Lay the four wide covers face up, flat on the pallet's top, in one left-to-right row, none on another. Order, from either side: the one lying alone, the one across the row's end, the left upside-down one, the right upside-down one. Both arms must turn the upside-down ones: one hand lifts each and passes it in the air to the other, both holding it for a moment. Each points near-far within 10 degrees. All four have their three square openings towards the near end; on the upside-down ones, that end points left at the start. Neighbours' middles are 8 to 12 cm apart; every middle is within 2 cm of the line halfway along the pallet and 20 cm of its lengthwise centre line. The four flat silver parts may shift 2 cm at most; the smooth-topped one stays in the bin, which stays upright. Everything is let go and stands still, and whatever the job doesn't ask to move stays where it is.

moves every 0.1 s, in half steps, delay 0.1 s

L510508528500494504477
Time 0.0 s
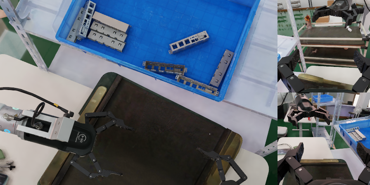C567 R526688285421513559558486580099e589689175 L501693291596515475474512404099e378693271

L519518557501486508477
L524518568504484509482
L525518566502484510478
L525518567502484510482e505482515
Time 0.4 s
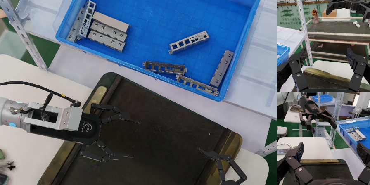C567 R526688285421513559558486580099e589689175 L504697301597520484482511402074e379692273

L525516566504484509487e507482516
L522518569505484511490
L523516571505484511493
L525516567504486509495
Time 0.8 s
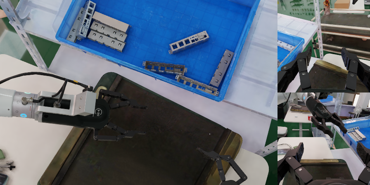C567 R526688285421513559558486580099e589689175 L508701315596528496492511401056e380689276

L526514565503486507500
L527516567501486508500
L525514566504486509500
L527512567504486509500
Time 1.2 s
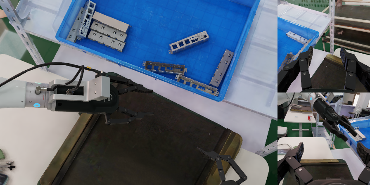C567 R526688285421513559558486580099e589689175 L512706328594535506502512401054e385688279

L527514567504486509500
L526514565503486507500
L527512567503486507500
L527514567502486510500
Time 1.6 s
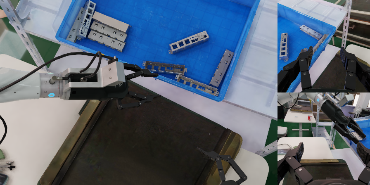C567 R526688285421513559558486580099e589689175 L516710342590541516511514402054e390685284

L529514566504488509500
L529510566504488509500
L529514566502486510500
L530512563504486509500
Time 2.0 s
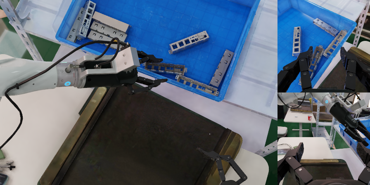C567 R526688285421513559558486580099e589689175 L520714356584547526520517403054e398683288

L530512563504486509500
L530514563504486509500
L529510560503486507500
L522504536502492505500
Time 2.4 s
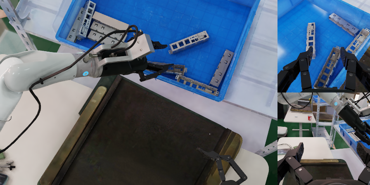C567 R526688285421513559558486580099e589689175 L524718369578552536530520407054e407680292

L519506529502494505500
L516506530502494504500
L515508528502494504500
L513504525502494504500
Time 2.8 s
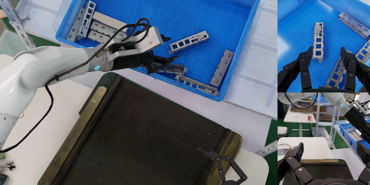C567 R526688285421513559558486580099e589689175 L527719376574554540534522408054e414678293

L511504519
L511502515501496502500
L508504514
L510500513502498504500
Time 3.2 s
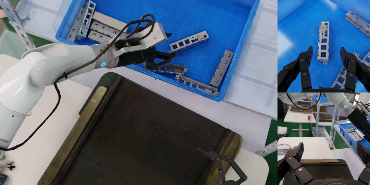C567 R526688285421513559558486580099e589689175 L528721380571555543537523410054e418676294

L508502514
L507500512501498502500
L505502507
L503498503
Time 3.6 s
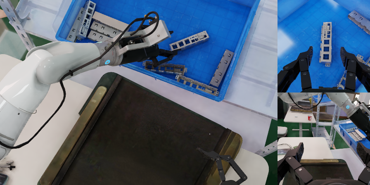C567 R526688285421513559558486580099e589689175 L529721382570556544538523410054e421675294

hold
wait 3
L514526511501498502500
L527550521502498504500
L527550512
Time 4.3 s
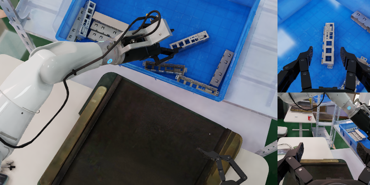C567 R526688285421513559558486580099e589689175 L530723385569556546538525411054e423675294

L530544509
L533542516498500501500
L534538518
L536526512
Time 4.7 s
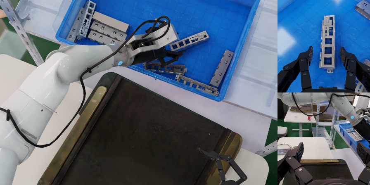C567 R526688285421513559558486580099e589689175 L535734388567558545537526411054e433676294

L525508507498498496494
L514500498498498496494
L506496499502500499488
L496504502501500502488
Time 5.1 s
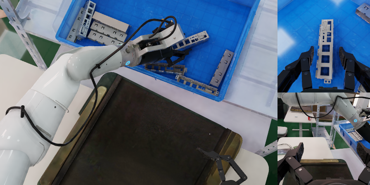C567 R526688285421513559558486580099e589689175 L539735389568557545538525411048e440675293

L496502502500500500488
L498500501500500500488
L500498500499500498488
L500500500500500500488
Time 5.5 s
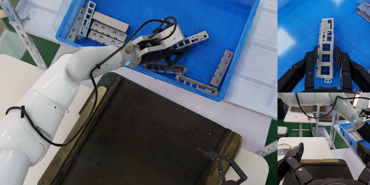C567 R526688285421513559558486580099e589689175 L539735390568557546538526411032e440675293

L500500500498500501488
L500502500500500500488
L501502497500500500494
L499502498501500502494
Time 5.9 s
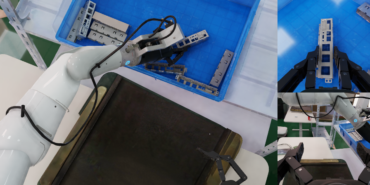C567 R526688285421513559558486580099e589689175 L539735390568557545538525411029e440674293

L493480499500500500494
L493456494500500500504
L491432491
L494422485
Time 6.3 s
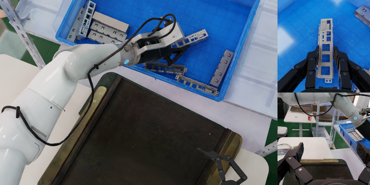C567 R526688285421513559558486580099e589689175 L538731388568558545539524411029e437673293

L488412479
L483406472
L488436483e466464508
L494472496e482478504
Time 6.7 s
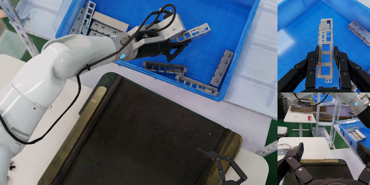C567 R526688285421513559558486580099e589689175 L537715383568558545538524411029e430669295

L495496502
L503494501
L505494498
L504496498
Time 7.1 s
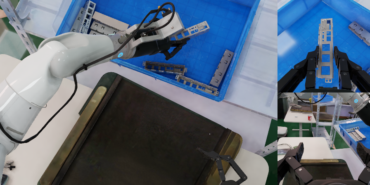C567 R526688285421513559558486580099e589689175 L535714384568558546538525411029e428666296

L504498498
hold
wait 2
L472476471492490506500
L445454441483480512500
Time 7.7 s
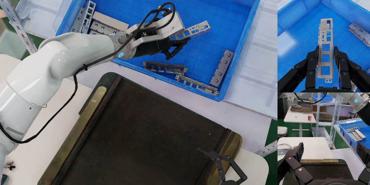C567 R526688285421513559558486580099e589689175 L535714382567559545540523411029e427665296

L439442442489484514500
L444454453491486510500
L445470454490486511500
L466480472494492507500
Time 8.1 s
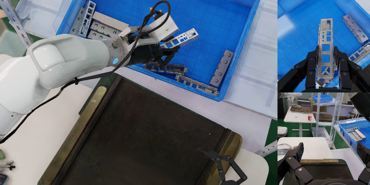C567 R526688285421513559558486580099e589689175 L525706370557569546550516415029e423655296

L469480470493492505500
L457490453490488507500
L449486444491488509500
L468488466496494506500
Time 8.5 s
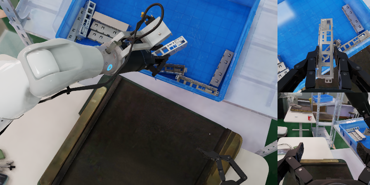C567 R526688285421513559558486580099e589689175 L517704361550574545555512418029e422649296

L467500469492492508500e489460494
L456510456488486507500e489452490
L449506448489486509500
L467498471494492507500
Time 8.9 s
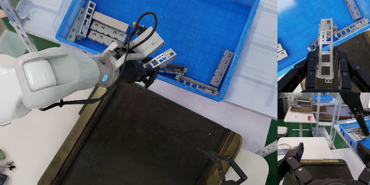C567 R526688285421513559558486580099e589689175 L510705352543579543561509421029e420642295

L471518474491492510500
L466536463485488511500e509464490
L461546456482488514500e508460488
L465542470484488514500
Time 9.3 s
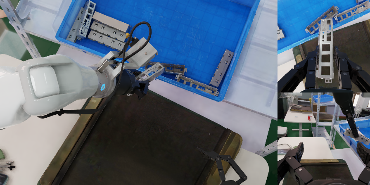C567 R526688285421513559558486580099e589689175 L502711344534586538566507425029e421637293

L471550474484488514500
L469562470482488514500
L472568471484488514500e523492497
L474570476485490511500e516494497
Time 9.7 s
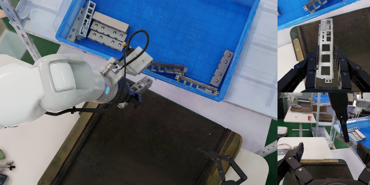C567 R526688285421513559558486580099e589689175 L496721338523592530572505431029e425635293

L477566484489490509500
L487540490493494505500
L485548487493496505500
L482560488493492505500e501506502
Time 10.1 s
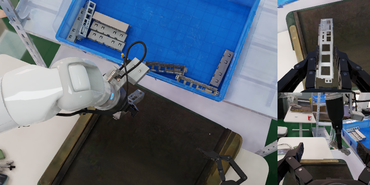C567 R526688285421513559558486580099e589689175 L492732335517595525576504435029e428636293

L476578485492490508500e503512503
L485546491495496504500
L491544491498498501500
L485560491498494501500
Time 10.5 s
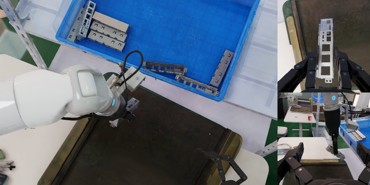C567 R526688285421513559558486580099e589689175 L489742333513597522579503439029e428639294

L475578487495492504500
L483552492497496503500
L486552493498496501500
L487562495498494501500
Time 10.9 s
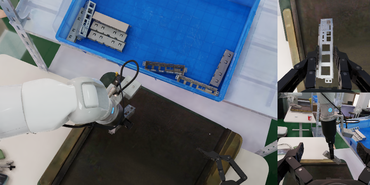C567 R526688285421513559558486580099e589689175 L487754331511597521581503442029e428644295

L476578491497494503500
L485552491
L487552490500496500500
L485562496500494500500
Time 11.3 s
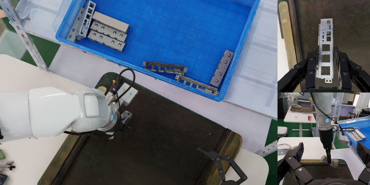C567 R526688285421513559558486580099e589689175 L484765330510597521584504445029e427651296

L477580488498494501500
L485552491
L485552491498496501500
L488562497500494500500
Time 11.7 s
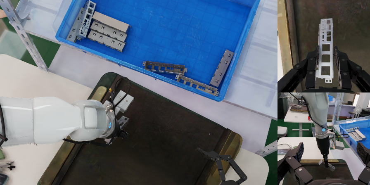C567 R526688285421513559558486580099e589689175 L482776329509597521586503448029e426658296

L480574489499494503500
L484576489
L490578493
L495554493e499548494
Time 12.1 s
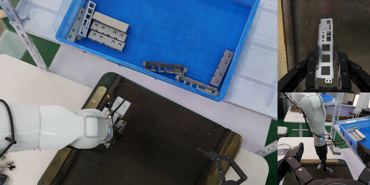C567 R526688285421513559558486580099e589689175 L480789329508597522587504451029e426665296

L491544484e493542494
L490544478
L483552472
L482550473
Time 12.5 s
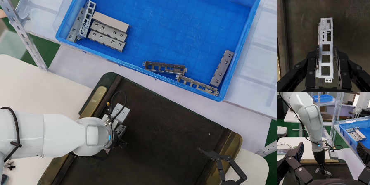C567 R526688285421513559558486580099e589689175 L479798326508597522587504451029e425673295

L484540479
L486530484
L491518491498498501514
L493508494498498501514
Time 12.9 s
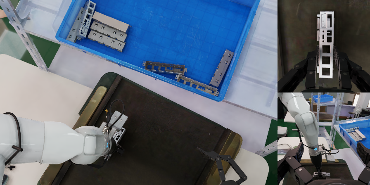C567 R526688285421513559558486580099e589689175 L477804323508597522587504451029e424677294

L497502497500500500512
hold
hold
L496502502
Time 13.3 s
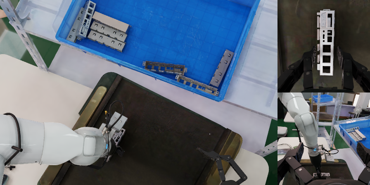C567 R526688285421513559558486580099e589689175 L476805322508597521587503451042e424677294

hold
L501466513
L507430525
L511400545
L511392554e495448509
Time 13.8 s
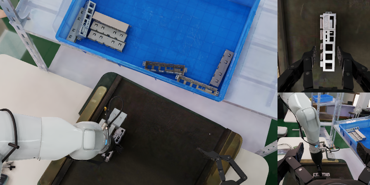C567 R526688285421513559558486580099e589689175 L476798324507598520587504451042e423673295

L504430540e495474504
L501474517
hold
hold
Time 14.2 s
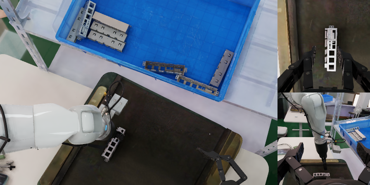C567 R526688285421513559558486580099e589689175 L477786331508597522587504451042e423667296

hold
L522460514504512498494
L540420531507524497494
L556390547510528493490
L554388548512528493492
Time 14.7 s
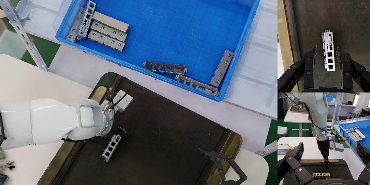C567 R526688285421513559558486580099e589689175 L482778333511597522581504441037e423663296

L551388545514526492491
L546388541514526492495
L546386534516528491500
L544384531516528491500e479464496
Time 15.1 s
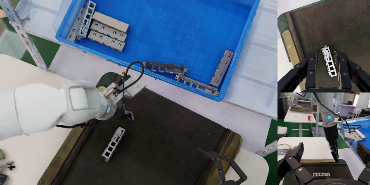C567 R526688285421513559558486580099e589689175 L492757341521594527567506426028e421653296

L545386528517528488500e478470494
L546388530517526488500
L550394539517528488500
L562396547517528488500
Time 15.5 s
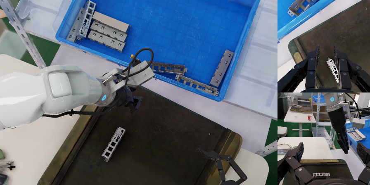C567 R526688285421513559558486580099e589689175 L501736347533589532550512414028e417647295

L559428550512522488500
L559456548510520489500
L553474545509518491500
L536486528504512494500
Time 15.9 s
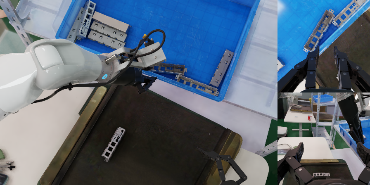C567 R526688285421513559558486580099e589689175 L512723357545583533535518408028e419645295

L531500521502510495500
L529510522505510496500
L528514523505508496500
L525512517503506497500
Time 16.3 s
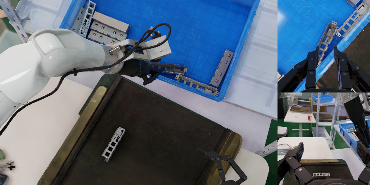C567 R526688285421513559558486580099e589689175 L517723363550581532528520406028e423647296

L521508513500504496500
L519506509501504497500
L515506509501504497500
L517504508501506497500
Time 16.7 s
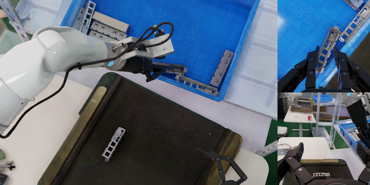C567 R526688285421513559558486580099e589689175 L520724366552579532525521406028e425650296

L515504509
L515504509501502497500
L512502503
L507500501
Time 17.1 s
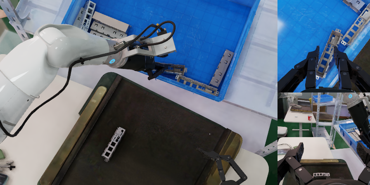C567 R526688285421513559558486580099e589689175 L522725368554578531523522405028e428651296

L506498499
L505498498
L505498498
L504498500
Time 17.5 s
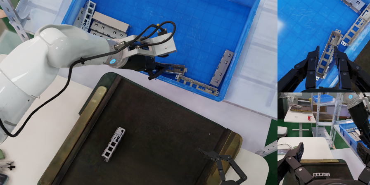C567 R526688285421513559558486580099e589689175 L523726368554578531523522405028e428651296

hold
hold
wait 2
L516524506499500498500
L531548515497498497500
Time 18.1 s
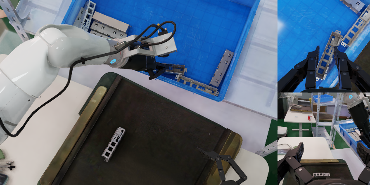C567 R526688285421513559558486580099e589689175 L523726368555578531523522405028e429652296

L532558512
L532548508
L529534507
L523528507
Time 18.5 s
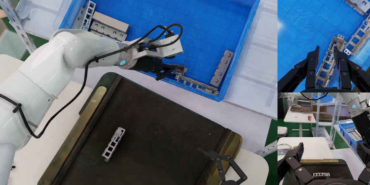C567 R526688285421513559558486580099e589689175 L529735371555578531524521405028e437656295

L509516516500494496495
L495506524499490492495e482516504
L478504534500492491493
L474502540500488489495
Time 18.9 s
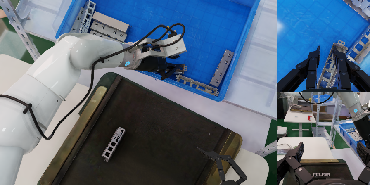C567 R526688285421513559558486580099e589689175 L531737374557576532527519406024e440659294

L479502538500488489493
L480502535500490491495
L480502535500490491493
L479502538500490491495
